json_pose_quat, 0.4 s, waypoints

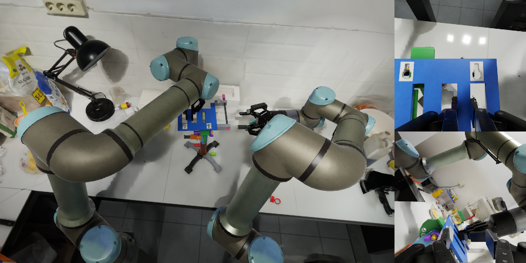R 467 -193 314, -10 99 1, 51 4 86, 53. L 510 17 264, -28 -3 -96, -8 100 -1, 19. Camera -96 -38 1053, 56 2 -83, 6 -100 2
{"right": {"position": [0.467, -0.193, 0.314], "rotation": [0.222, -0.151, -0.686, -0.677], "gripper": 0.053}, "left": {"position": [0.510, 0.017, 0.264], "rotation": [0.141, 0.041, -0.989, 0.010], "gripper": 0.019}}

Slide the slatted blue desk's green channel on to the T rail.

{"right": {"gripper": 0.052}, "left": {"position": [0.505, 0.018, 0.265], "rotation": [0.133, 0.042, -0.990, 0.007], "gripper": 0.000}}
